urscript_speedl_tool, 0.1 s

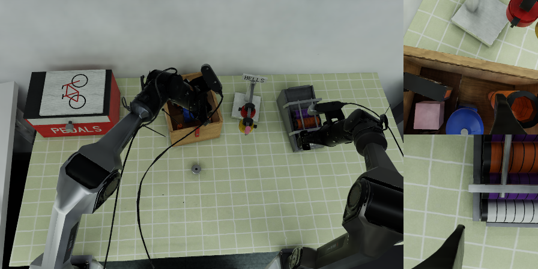R 376 821 365, -7 97 25, 98 2 19, 100. L 45 770 436, 47 86 21, 41 -1 -91, 30. Camera 909, 4 91 42, 100 -4 0

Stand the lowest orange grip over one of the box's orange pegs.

speedl(in_tool([0.000, 0.000, 0.000, 0.00, 0.00, 0.00]), a=5) # right
rq_move(1) # right
speedl(in_tool([-0.016, -0.001, 0.028, 0.00, 0.00, 0.00]), a=5) # left
rq_move(207) # left
